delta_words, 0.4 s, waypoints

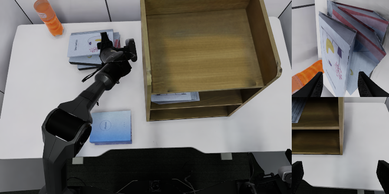R 329 698 66, -9 50 86, 100 2 10, 99. L -171 828 464, -37 72 59, 13 67 -73, 45. Camera 957, -2 95 32, 100 2 0

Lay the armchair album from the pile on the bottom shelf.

R right 0 L left 5 down 37 away 29 tipnear 1 cw 3 tipleft 1 open 1
